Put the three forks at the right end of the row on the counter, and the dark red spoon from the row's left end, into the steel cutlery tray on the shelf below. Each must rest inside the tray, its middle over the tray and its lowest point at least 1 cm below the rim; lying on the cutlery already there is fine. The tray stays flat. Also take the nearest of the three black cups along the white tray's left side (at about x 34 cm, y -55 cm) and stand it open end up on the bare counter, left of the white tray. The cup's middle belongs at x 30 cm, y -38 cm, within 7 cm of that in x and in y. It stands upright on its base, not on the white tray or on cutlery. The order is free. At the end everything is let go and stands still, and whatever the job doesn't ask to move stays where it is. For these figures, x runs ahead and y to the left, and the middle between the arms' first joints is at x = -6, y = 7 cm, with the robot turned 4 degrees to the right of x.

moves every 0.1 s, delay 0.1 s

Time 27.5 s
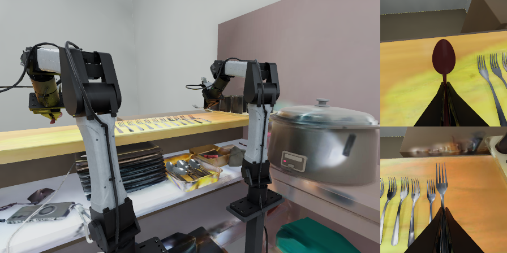C512 R519527505466572561585496553007 L380529426469571564589498545007

R500503501 L500503500
R500503501 L499502500
R500503501 L499502500
R500503501 L499502500
R500503500 L499502501
R500503501 L499502501
R500502501 L499502500
R502503487 L513503499
R504503473499499499494 L526503498500501500494
R507502460499498499494 L539503496499502499494
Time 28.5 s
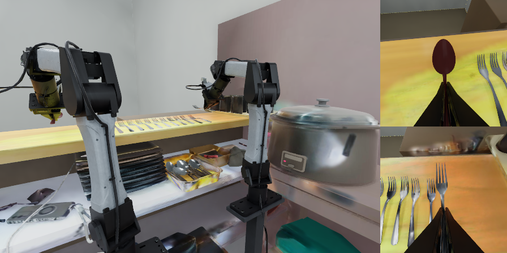C512 R520529504466572560585496553007 L381530425470571563589497545007

R507497454 L544497496
R507497452499498499494 L544496496500501501494
R503502464498498499494 L530501496
R503506466496498498494 L529504496
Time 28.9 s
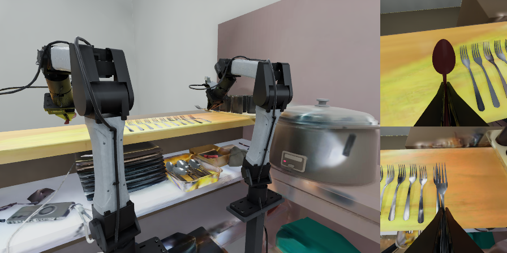C512 R523527490465571561584496553007 L396529424473571565591497541007

R504510463495498497494 L531507496498498499494
R505511455495498497494 L540508495498499499494
R505506464497499498494 L529503495
R506505463497500498494 L529503493
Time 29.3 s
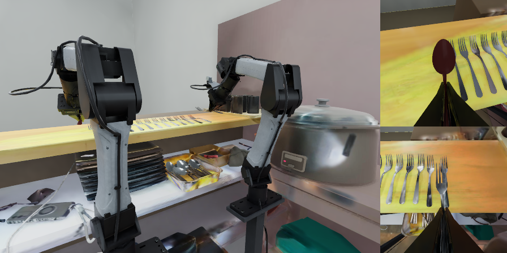C512 R524527479464573558583496556007 L407530423475572565592497538007

R507507463496500497494 L531506493498497499494
R507511456495500497494 L539509494497498499494
R507509466495500497494 L528506495497498499494
R508509465495501497494 L527506493497497499494
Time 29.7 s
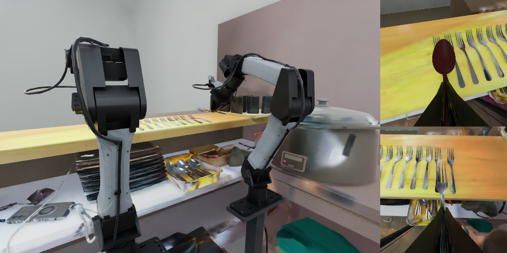C512 R525527468463573558581496558007 L418529422477572566593497536007

R509511464495501497494 L529508492497496499494
R509514456494501497494 L538511491496497499494
R509511466495501497494 L529509491497497499494
R510519470495502496494 L526507491497496499494
